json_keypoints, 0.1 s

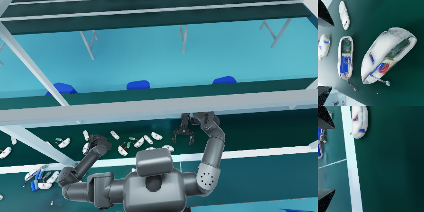R 340 -213 91, -58 11 -81, -19 -98 0, 108. L 397 536 48, 9 68 -73, -99 13 -1, 108. Camera -124 -33 1388, 54 -2 -84, -6 -100 -2
{"right": {"points": [409.1, -225.9, 188.4, 352.0, -150.0, 91.0, 328.0, -275.7, 91.2]}, "left": {"points": [386.2, 454.5, 135.5, 334.0, 543.9, 47.3, 460.9, 527.7, 48.5]}}

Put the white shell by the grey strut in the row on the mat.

{"right": {"points": [409.3, -225.9, 188.5, 352.2, -149.9, 91.2, 328.2, -275.7, 91.3]}, "left": {"points": [384.8, 464.6, 105.9, 332.2, 554.1, 18.0, 459.1, 537.9, 18.6]}}
